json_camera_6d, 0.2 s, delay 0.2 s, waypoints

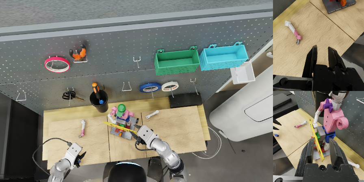R -15 174 961, -72 -37 58, 62 -72 30, 29. L -272 303 1067, 39 -23 89, 69 71 -12, 24. Camera 1257, 1 -36 -93
{"right": {"position": [-0.015, 0.174, 0.961], "rotation": [-0.308, -0.580, -0.754, 0.621, -0.723, 0.303], "gripper": 0.029}, "left": {"position": [-0.272, 0.303, 1.067], "rotation": [0.609, -0.661, -0.439, 0.690, 0.714, -0.118], "gripper": 0.024}}

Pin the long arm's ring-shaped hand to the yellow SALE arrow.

{"right": {"position": [-0.014, 0.174, 0.960], "rotation": [-0.308, -0.581, -0.753, 0.619, -0.724, 0.305], "gripper": 0.029}, "left": {"position": [-0.338, 0.378, 1.094], "rotation": [0.840, -0.543, 0.015, 0.525, 0.804, -0.278], "gripper": 0.025}}
